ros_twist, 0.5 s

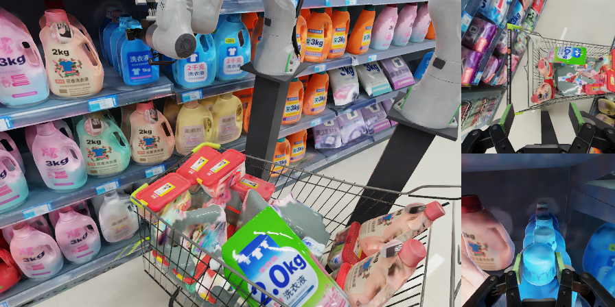R 313 -684 1131, -31 -94 -13, -95 31 0, 53. L 349 342 1405, 48 0 -88, 2 -100 2, 88. Camera 1058 193 1454, -68 -40 -61, -56 83 8

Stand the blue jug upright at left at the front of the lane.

right_twist: {linear: {x: 0.000, y: -0.001, z: 0.005}, angular: {x: 0.00, y: -0.01, z: 0.00}}
right_gripper: {position: 0.088}
left_twist: {linear: {x: 0.000, y: 0.000, z: 0.000}, angular: {x: 0.00, y: 0.00, z: 0.00}}
left_gripper: {position: 0.088}
